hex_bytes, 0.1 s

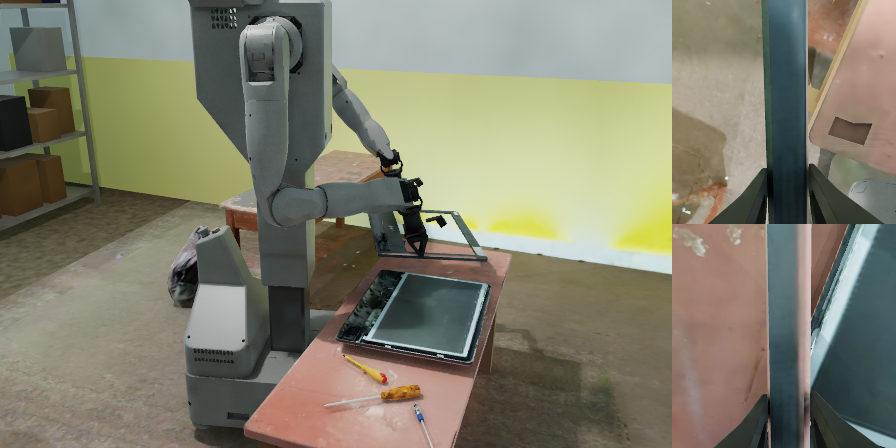R 274 775 1854, 26 97 3, 3 2 -100, 26. L 258 776 2307, 25 97 0, 2 -1 -100, 26. Base. Camera 893, 0 34 94, 100 0 0

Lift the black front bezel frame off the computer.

800800800800800800FFF800800800800800800FFF7FD840810
